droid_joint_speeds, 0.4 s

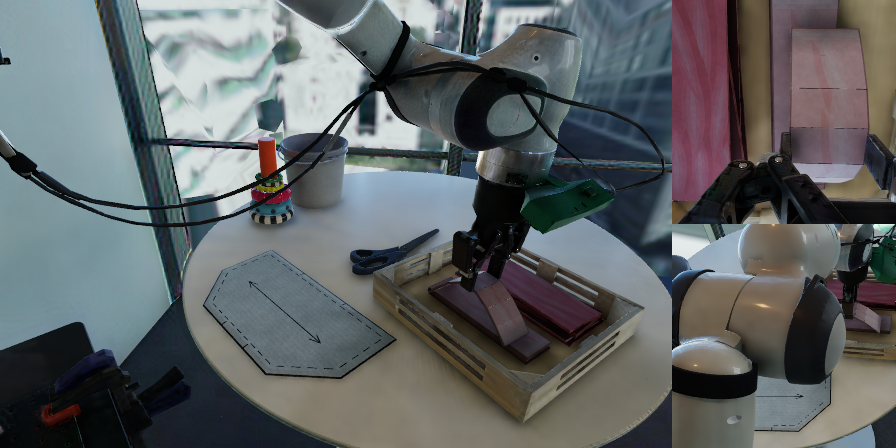R joints -16 46 3 -82 1 125 -97, 698 -161 87, -3 4 -100, -99 10 3, 55. Camera 202 -431 463, 54 69 -47, 78 -62 -1

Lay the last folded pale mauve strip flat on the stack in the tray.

[-0.01, 0.11, 0.01, 0.03, 0.00, 0.07, 0.00, 0.56]
